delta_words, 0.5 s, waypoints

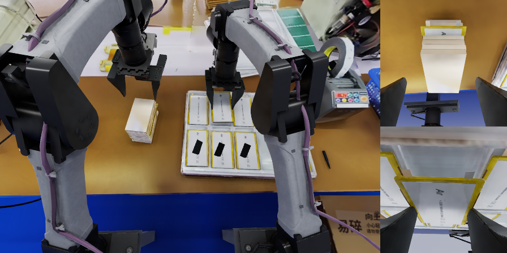R 102 490 332, 1 98 -22, 100 -1 -2, 59. L -141 426 332, -1 100 -1, 99 0 -12, 87. Camera 551, 0 89 46, 100 0 0

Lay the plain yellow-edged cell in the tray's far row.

R left 2 down 1 away 4 cw 2 close 14 L right 2 away 1 tipaway 0 open 1
